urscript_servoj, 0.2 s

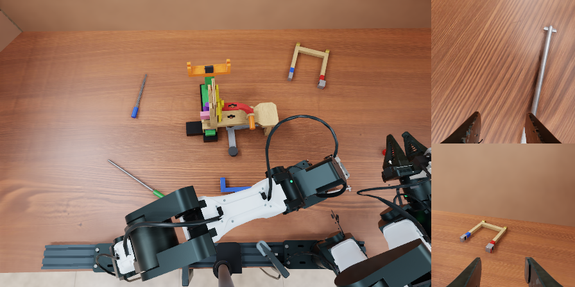R joints -61 69 14 52 -69 -6, 258 -391 212, 99 13 -3, 13 -99 7, 35. L joints -70 117 80 -17 -2 -3, 185 -230 81, 23 -54 -81, -91 -41 1, 35. Camera 62 30 787, 31 0 -95, -1 -100 0
servoj([-1.0630, 1.2043, 0.2375, 0.9122, -1.1962, -0.1128]) # right
rq_move(160) # right
servoj([-1.2300, 2.0405, 1.3895, -0.2937, -0.0344, -0.0541]) # left
rq_move(161) # left

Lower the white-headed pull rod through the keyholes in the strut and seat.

servoj([-1.0719, 1.2397, 0.2195, 0.9444, -1.2071, -0.0644]) # right
rq_move(158) # right
servoj([-1.2553, 2.0898, 1.4685, -0.3612, 0.0117, 0.0207]) # left
rq_move(158) # left
